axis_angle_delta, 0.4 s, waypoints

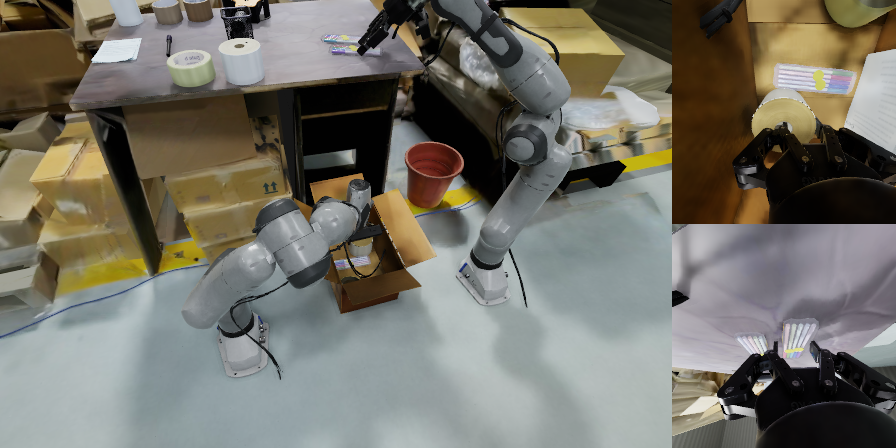R 405 -67 775, 25 62 -75, -92 38 0, 58. L 243 -23 69, 6 -1 -100, -1 100 -1, 47. Camera -572 286 1195, 62 -18 -76, -27 -96 0

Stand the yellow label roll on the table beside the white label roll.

right position: -3.5 -3.6 3.0; rotation: 0.38 -0.39 0.84 0.8; gripper: 5.8
left position: -0.3 0.7 6.4; rotation: 0.58 -0.55 0.60 0.7; gripper: 0.5
